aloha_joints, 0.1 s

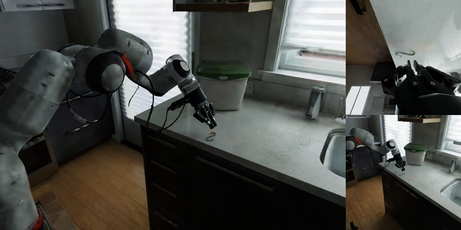R joints 2 44 8 -74 -49 108 110, 751 -46 49, 8 -64 -77, 99 14 -1, 18. Camera 25 -597 544, 60 67 -44, 74 -68 -2
[0.041, 0.760, 0.148, -1.292, -0.863, 1.890, 1.928, 0.20]

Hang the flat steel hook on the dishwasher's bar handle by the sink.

[0.047, 0.795, 0.144, -1.249, -0.864, 1.887, 1.923, 0.20]
